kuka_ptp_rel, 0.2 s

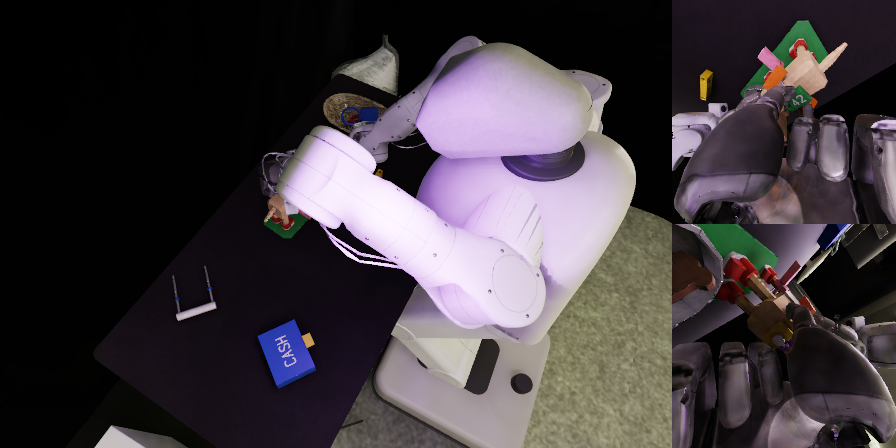R joints 81 -30 -32 71 -37 -34 23, 508 -23 90, 8 86 -50, -100 8 -1, 55, tips -54 -63 202, -53 -132 202, -25 -77 96, -5 -81 91, 14 -87 80. L joints 128 -9 -65 96 -48 -18 -27, 509 75 150, 10 6 -99, 99 -5 10, 23, tips -41 80 195, -42 113 195, -22 72 103, -2 75 100, 16 82 87. Camera 62 534 1045, 27 -43 -86, -85 -53 0

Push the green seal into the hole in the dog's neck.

R: GRIP(39.4)
L: PTP_REL {A1 -0.01, A2 0.44, A3 0.11, A4 -0.02, A5 0.34, A6 -0.09, A7 -0.16}
L: GRIP(8.9)
